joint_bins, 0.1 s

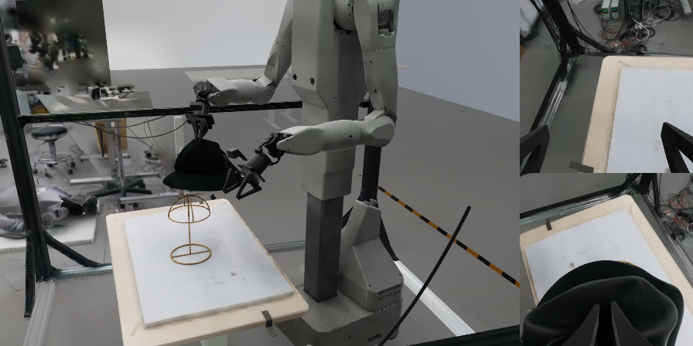R joints -10 -27 26 102 0 -46 42, 560 -62 455, 38 59 -71, 83 -55 -1, 10. L joints -6 9 0 -98 -1 39 0, 594 294 374, 79 9 -61, -1 -99 -16, 89. Torso joints -65. Base. Camera 1191 1521 937, -46 -82 -34, -87 49 0

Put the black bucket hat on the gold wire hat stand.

125 130 129 127 128 128 128 0 128 128 128 128 128 128 128 253 128 128 128 128
